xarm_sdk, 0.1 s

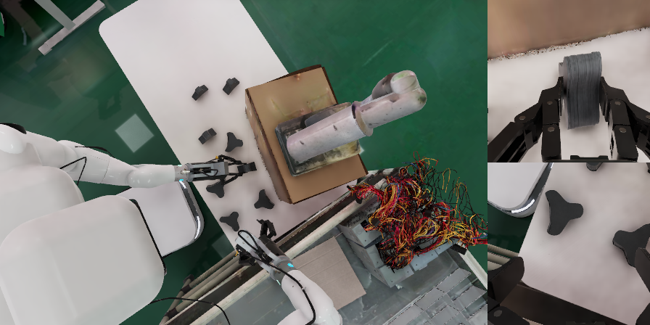R 345 -187 214, -21 37 -91, 87 50 0, 97. L 421 32 34, 82 -26 -51, -30 -95 -1, 32. Camera 390 -27 1220, 3 7 -100, 92 -40 0
right.set_servo_cartesian([344.6, -187.4, 214.2, -179.9, -25.2, 120.1])
right.set_gripper_position(850)
left.set_servo_cartesian([421.0, 32.4, 34.1, -179.2, -59.1, -18.4])
left.set_gripper_position(281)

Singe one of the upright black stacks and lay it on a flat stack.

right.set_servo_cartesian([344.6, -187.4, 214.2, -179.9, -25.1, 120.1])
left.set_servo_cartesian([420.0, 28.7, 47.2, -179.5, -59.3, -18.5])
left.set_gripper_position(0)
